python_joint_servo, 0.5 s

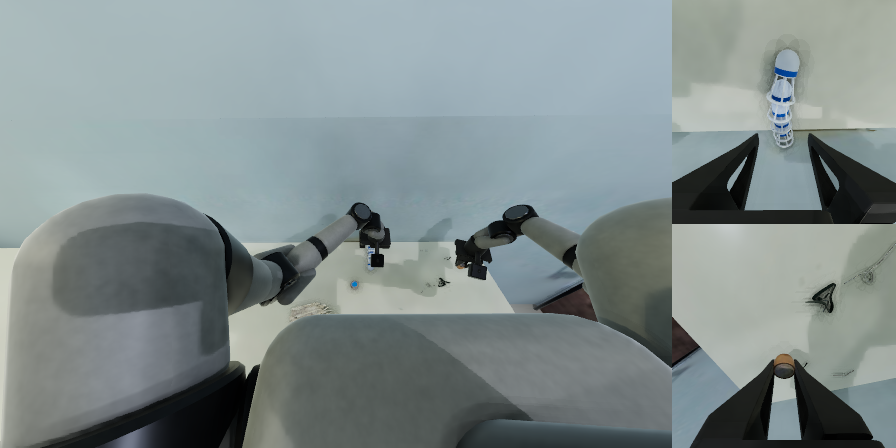R joints -19 55 -19 -78 -79 -67 -40, 441 -397 54, 1 -1 -100, 34 94 0, 23. L joints -22 2 -43 -80 -96 -45 -70, 521 -78 67, 30 -2 -95, 4 100 0, 60. Torso joints 680. Base. Camera 63 58 655, 70 1 -71, 0 -100 -1
right.servo_j([-0.337, 0.955, -0.328, -1.364, -1.377, -1.164, -0.696])
right.gripper.move(0.023)
left.servo_j([-0.391, 0.036, -0.750, -1.399, -1.671, -0.793, -1.224])
left.gripper.move(0.060)
torso.move(0.680)
base.move(0.000, 0.000, 0.000)

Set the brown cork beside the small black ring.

right.servo_j([-0.348, 0.799, -0.287, -1.197, -1.628, -1.182, -0.546])
right.gripper.move(0.018)
left.servo_j([-0.392, 0.025, -0.753, -1.386, -1.685, -0.787, -1.214])
